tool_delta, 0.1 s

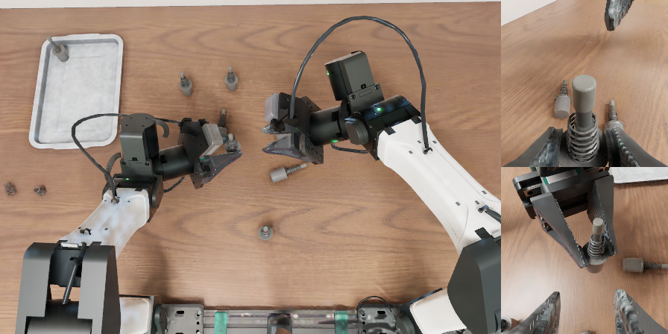R 19 693 285, -82 57 2, 5 3 100, 36. L -54 747 293, 88 31 37, 40 -3 -92, 26. Camera 888, -2 95 32, 100 2 0

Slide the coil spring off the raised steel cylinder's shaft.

R498503500497498500499 L527518508488504513474
